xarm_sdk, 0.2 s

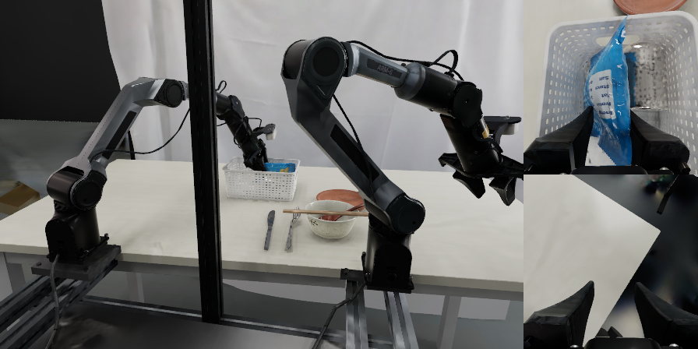R 94 -496 161, 25 -52 -82, -83 -55 10, 48. L 461 -13 66, 12 -47 -88, -99 4 -16, 33. Camera -616 -167 413, 94 14 -31, 15 -99 0
right.set_servo_cartesian([93.5, -496.3, 161.2, 173.0, -34.3, -52.4])
right.set_gripper_position(412)
left.set_servo_cartesian([460.9, -13.2, 66.2, -169.9, -27.1, -97.1])
left.set_gripper_position(284)

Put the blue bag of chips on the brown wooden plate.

right.set_servo_cartesian([93.4, -496.0, 161.0, 173.0, -34.3, -52.3])
right.set_gripper_position(414)
left.set_servo_cartesian([462.3, -9.6, 89.0, -169.5, -26.9, -97.1])
left.set_gripper_position(277)
